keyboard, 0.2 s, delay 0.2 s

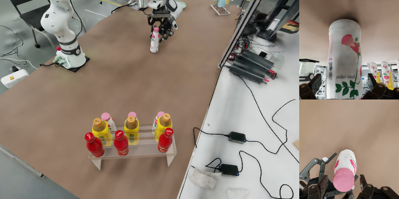R 91 668 1117, 0 100 0, -98 0 -20, 64. L 89 762 1116, -55 42 -72, 80 0 -60, 88. Camera 868, 5 82 58, 100 -6 0

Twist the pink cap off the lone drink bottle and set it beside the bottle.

R> x1
